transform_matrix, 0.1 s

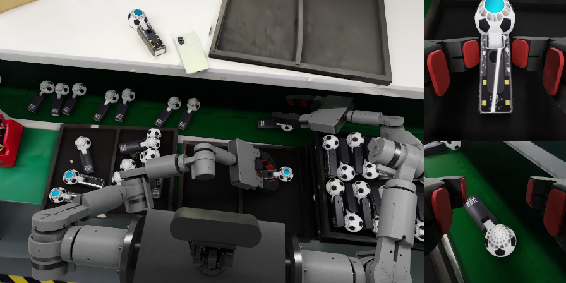R 680 -263 117, 39 70 -59, 84 -54 -9, 106. L 378 -242 42, 9 -68 -73, -99 -11 -3, 28. Camera -15 10 1226, 41 3 -91, 11 -99 2
right matrix: 0.387 0.836 0.389 0.680 0.461 -0.541 0.704 -0.263 0.799 -0.093 -0.594 0.117; gripper: 0.106
left matrix: 0.063 -0.994 0.095 0.378 -0.726 -0.111 -0.679 -0.242 0.685 -0.026 -0.728 0.042; gripper: 0.028

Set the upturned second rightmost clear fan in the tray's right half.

left matrix: 0.063 -0.994 0.094 0.377 -0.726 -0.111 -0.679 -0.242 0.685 -0.026 -0.728 0.042; gripper: 0.064
